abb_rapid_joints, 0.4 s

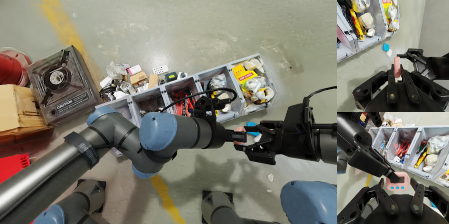R joints -93 -73 -127 -72 125 -49, 336 -301 219, 0 58 -82, 71 -58 -41, 81. L joints -122 -106 -116 -12 46 -48, 341 -286 227, 0 -81 -58, 0 -58 81, 20. Camera 348 -75 653, 13 4 -99, 7 -100 -4
T_ROB_R: MoveAbsJ [-92.6,-73.2,-127.1,-71.8,125.5,-49.3], vmax, fine, tool0;
T_ROB_R: g_MoveTo 80.8;
T_ROB_L: MoveAbsJ [-122.0,-105.6,-115.5,-12.4,46.2,-48.0], vmax, fine, tool0;
T_ROB_L: g_MoveTo 19.7;

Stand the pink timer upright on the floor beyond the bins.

T_ROB_R: MoveAbsJ [-96.9,-73.2,-121.3,-80.2,124.0,-54.0], vmax, fine, tool0;
T_ROB_R: g_MoveTo 83.8;
T_ROB_L: MoveAbsJ [-120.1,-106.0,-114.3,-15.0,45.3,-41.6], vmax, fine, tool0;
T_ROB_L: g_MoveTo 0.8;
